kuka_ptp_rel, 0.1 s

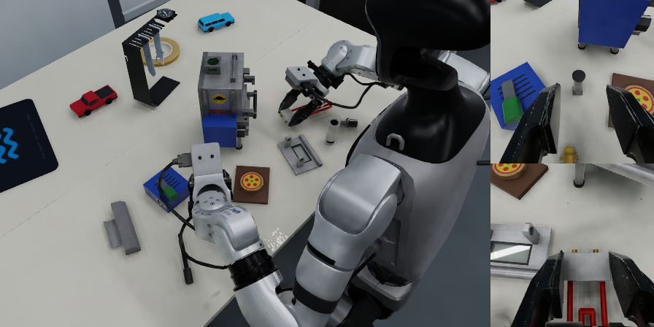R joints -24 -46 12 -5 10 30 62, 286 -123 36, 27 68 -68, 93 -37 0, 40. L joints -4 43 8 -35 -30 51 -28, 279 134 81, 66 -56 -51, -65 -76 1, 41. Camera -78 437 711, 40 -46 -79, -75 -66 0

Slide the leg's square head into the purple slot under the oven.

R: PTP_REL {A1 0.24, A2 -0.21, A3 -0.25, A4 0.34, A5 0.09, A6 -0.55, A7 0.22}
R: GRIP(0.0)
L: GRIP(40.8)
